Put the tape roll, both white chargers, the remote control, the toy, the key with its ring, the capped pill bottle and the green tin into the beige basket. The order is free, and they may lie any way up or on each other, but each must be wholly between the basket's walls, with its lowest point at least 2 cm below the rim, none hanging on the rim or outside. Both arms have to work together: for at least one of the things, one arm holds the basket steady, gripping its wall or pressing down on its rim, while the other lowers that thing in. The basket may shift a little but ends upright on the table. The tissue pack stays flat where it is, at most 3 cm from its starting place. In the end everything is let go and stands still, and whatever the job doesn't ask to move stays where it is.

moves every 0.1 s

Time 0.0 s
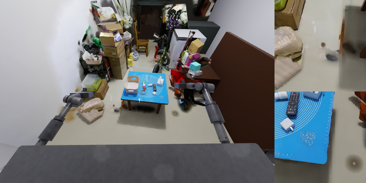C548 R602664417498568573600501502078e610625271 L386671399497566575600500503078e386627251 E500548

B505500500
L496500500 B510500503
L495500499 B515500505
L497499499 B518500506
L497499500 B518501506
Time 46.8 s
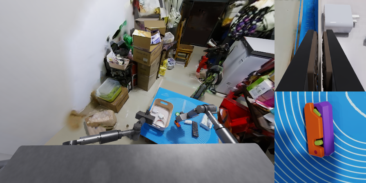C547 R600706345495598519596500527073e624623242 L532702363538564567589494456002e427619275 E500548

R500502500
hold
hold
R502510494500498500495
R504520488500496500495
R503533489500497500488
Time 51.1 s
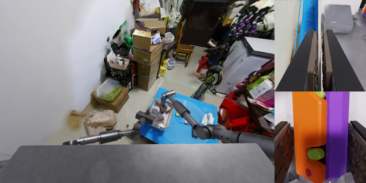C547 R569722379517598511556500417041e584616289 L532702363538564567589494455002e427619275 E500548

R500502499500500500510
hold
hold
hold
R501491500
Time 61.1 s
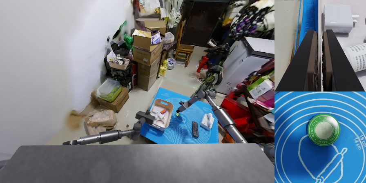C547 R609704371488598517583500556074e631620268 L532702363538564567589494455002e427619275 E500548

R510517501
R503508500
R500502501
R501501500
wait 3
R500511497
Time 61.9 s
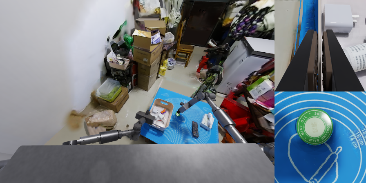C547 R611707372489598518583499555074e631620269 L532702363538564567589494455002e427619275 E500548

R499522493
R497534495499501500495
R496543498499501500495
R496532501
R497519502
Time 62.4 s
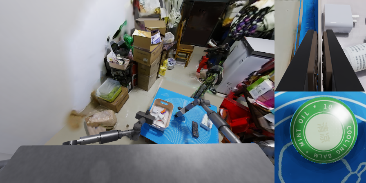C547 R609724369489598517584500554070e627621270 L532702363538564567589494455002e427619275 E500548

R498510502500500500460
R500504501500500500460
R500501500500499500460
R499501500500499500460
R500501500500500500460
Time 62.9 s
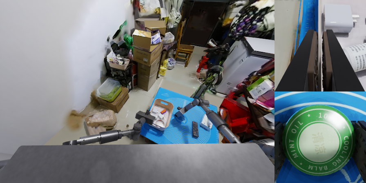C547 R609725370489598517584500555045e627621271 L532702363538564567589494455002e427619275 E500548

R500500500500500500460
hold
R500491500
R500483500
R494467501500498500490
R487453502500495500490
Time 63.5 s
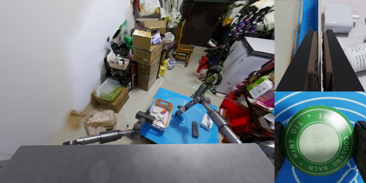C547 R607718370488598516583501556045e628621270 L532702363538564567589494455002e427619275 E500548

R483448503500492500490
R480446503501491500490
R470454505501489500490
R459463507500488500490
R449480510500487500490
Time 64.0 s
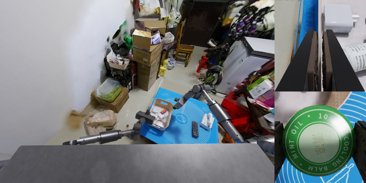C547 R591691373485598514569500572045e628620276 L532702363538564567589494455002e427619275 E500548

R443497511500486500490
R440503511500486500490
R440504510500486500490
R447503509500487501490
R454503508500489500490
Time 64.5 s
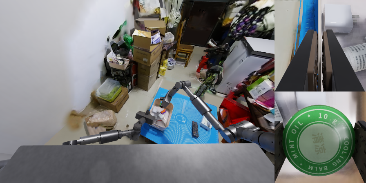C547 R561692378482598510549501587045e614618288 L532702363538564567589494455002e427619275 E500548

R469502506500493500490
R481500504501496500490
R491500502
R498500500
hold
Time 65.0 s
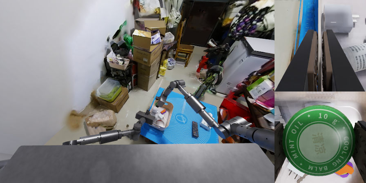C547 R553692379481598509544500590045e609617292 L532702363538564567589494455002e427619275 E500548

hold
R500510500
R500519500
R499534500
R499547500
R500542498
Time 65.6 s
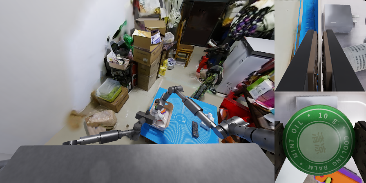C547 R554708379482598509544500590045e607617292 L532702363538564567589494455002e427619275 E500548

R500532499
R499522500
R499515500
R500508500499500500514
R499503500500500500514
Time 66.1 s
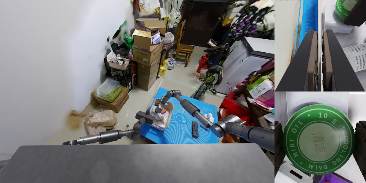C547 R554718379482598509544500590053e604617293 L532702363538564567589494455002e427619275 E500548

R499501501500500500511
hold
hold
hold
hold
R502491499
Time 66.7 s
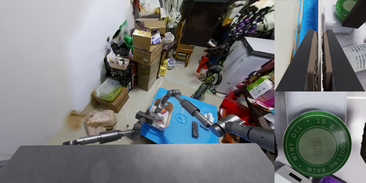C547 R553717379482598509544500590058e605617292 L532702363538564567589494455002e427619275 E500548

R504483498500501500500
R518473491500506500500
R532464485500511499500
R542466479499514498506
R545469477498515498506
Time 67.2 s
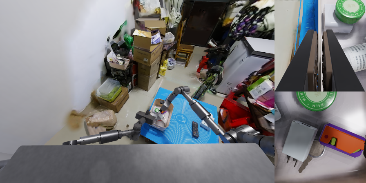C547 R563701374483598511556501583063e614620283 L532702363538564567589493455002e427619275 E500548

R549474475498517498500
R551477475498519497500
R554486474497522497506
R555493473497525498506
R555502472497527498500
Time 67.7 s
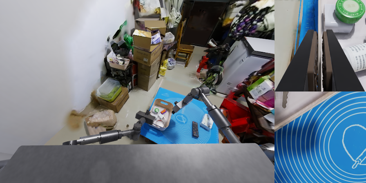C547 R594691359493599511587501549070e626622265 L532702363538564567589493455002e427619275 E500548

R555509472496528498500
R554512471496529498500
R554514471496529499500
R554514471495529500506
R553514472495529500506
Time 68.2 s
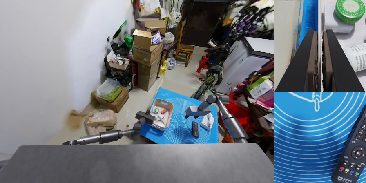C547 R624696345500600505600500496075e630622251 L532702363538564567589493455002e427619275 E500548

R547512476496526500500
R540510478497522500500
R527507485498515501500
R516505490498509501500
R507502496499504500500
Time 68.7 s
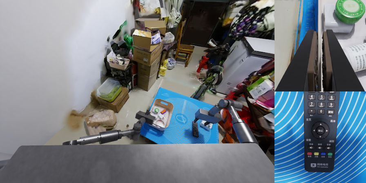C547 R640701336500600499594500466075e631621246 L532702363538564567589494455002e427619275 E500548

hold
hold
hold
R499509496
R497517493500501500500
R495529490
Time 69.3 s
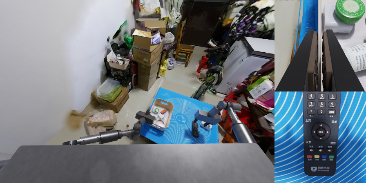C547 R640705335500600500594500465075e629622245 L532702363538564567589494455002e427619275 E500548

R494540487500502500500
R496540490
R497537495
R499525498
R499515500
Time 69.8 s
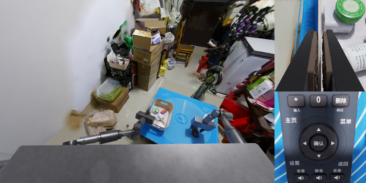C547 R639723330500600499593500463075e626623244 L532702363538564567589494455002e427619275 E500548

R500508501500500500460
R500503500500500500460
R500501500500500500460
R500501500500500500460
R500500500500500500460
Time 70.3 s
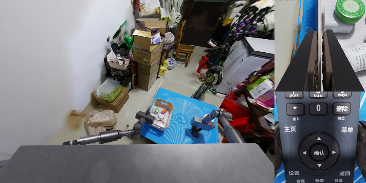C547 R639724331500600500593500463047e626623245 L532702363538564567589494455002e427619275 E500548

R500500500500500500460
R500492500
R499483500
R482474507
R466468514
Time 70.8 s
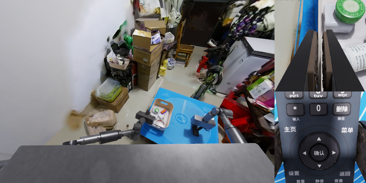C547 R636718331501600499593499463047e625623244 L532702363538564567589494455002e427619275 E500548

R455469518
R451472520
R450473521
R450472521
R449472521
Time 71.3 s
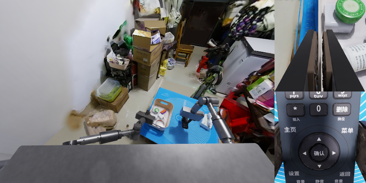C547 R608701343500600499593499463047e614625253 L532702363538564567589494455002e427619275 E500548

R449473521
R447479522501504500490
R445484523501508500490
R443491523500512501490
R443497523500516501490
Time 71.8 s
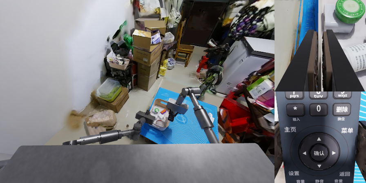C547 R579692355500600500586500448047e599625266 L532702363538564567589494455002e427619275 E500548

R449499520500514500490
R455499517500512500490
R469499512500508500490
R481499508500504500490
R492500503
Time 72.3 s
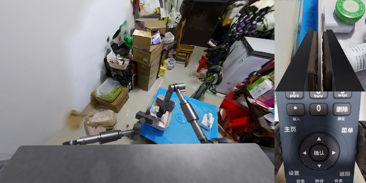C547 R560692361500600499576500435047e587622275 L532702363538564567589494455002e427619275 E500548

R498500501
hold
hold
R500508500
R500516500
R500530500
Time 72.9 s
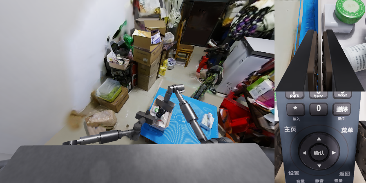C547 R560694362500600500576500435047e587621275 L532702363538564567589494455002e427619275 E500548

R500542500
R500537499
R500528499
R500520499
R500514500
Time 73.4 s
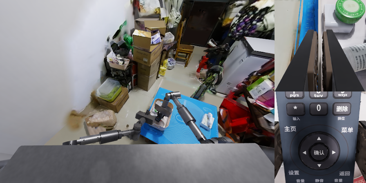C547 R560713360500600499576499435047e587621276 L532702363538564567589494455002e427619275 E500548

R500508500500500500514
R500503500500500500514
R500501500500500500511
hold
hold
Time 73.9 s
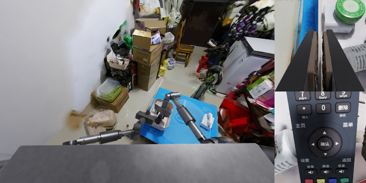C547 R560714360500600499576499435060e587621276 L532702363538564567589494455002e427619275 E500548

hold
R501492500 L500500500500500500529
R501483500 L500500500500500500529
R510468496501498500500 L500501500500500500515
R518456492502497499500
R529457487503495497507 L498496495e490501507
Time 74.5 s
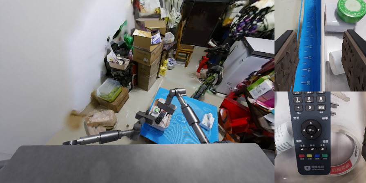C547 R566698359501600502578500438063e590623270 L531702363538564567590493456030e426619274 E500548

R537460483504492497507 L495492491e483503505
R544468481505491497505 L491484485
R548474480506489496500 L485480478
R551485476507487495505 L478479478500500500513
R554493475508486495500 L472480481500500500513
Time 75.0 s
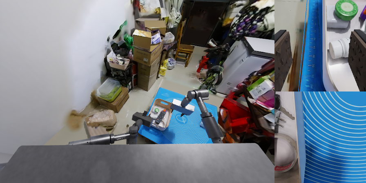C547 R591683349506599515590501456073e605626252 L524691354538563567589493456041e413623270 E500548

R549498477507487496500 L471484486500500500516e465505490
R544502480506489497500 L472486490500500501513e468502493
R529502486504493498500 L480491493500500501507
R517502490502496499500 L488495496
R507501497 L495498498
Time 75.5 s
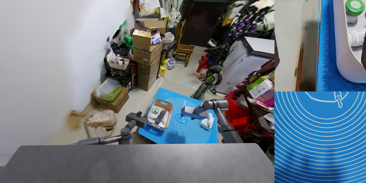C548 R607684342507597524596500471074e617623235 L514685350538563567590493457059e401624266 E500548

R502501499
hold
hold
hold
hold
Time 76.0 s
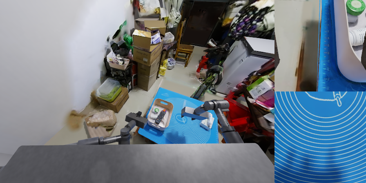C548 R607684341507597524596501471074e618623235 L514685350538563567590493456059e401624266 E500548

hold
hold
hold
hold
hold
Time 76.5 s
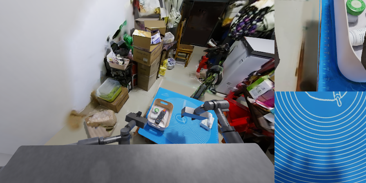C548 R607684341507597524596501471074e618623235 L514685350538563567590493456059e401624266 E500548

hold
hold
hold
hold
hold
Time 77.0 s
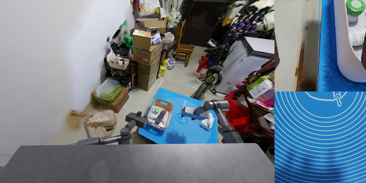C548 R607684341507597524596501471074e618623235 L514685350538563567590493456059e401624266 E500548

done
